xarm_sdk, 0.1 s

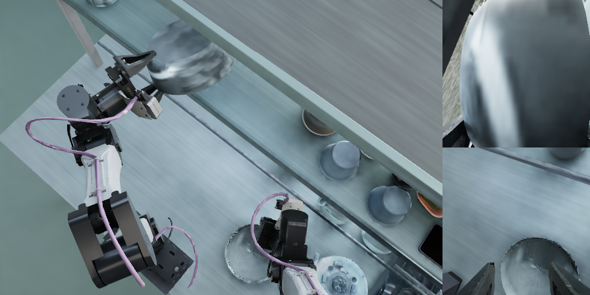R 234 4 237, 33 44 -83, 44 -85 -28, 41. L 282 378 541, 97 -23 2, -9 -48 -87, 69. Camera 44 13 1305, 24 20 -95, 64 -77 0
right.set_servo_cartesian([234.1, 4.2, 237.2, -161.4, -28.3, 18.1])
right.set_gripper_position(386)
left.set_servo_cartesian([281.7, 377.5, 541.1, -88.4, -29.2, -103.8])
left.set_gripper_position(652)

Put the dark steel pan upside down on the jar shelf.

right.set_servo_cartesian([207.0, -14.9, 193.3, -166.5, -17.7, 28.1])
right.set_gripper_position(375)
left.set_servo_cartesian([285.3, 402.6, 550.0, -87.9, -17.6, -102.8])
left.set_gripper_position(523)
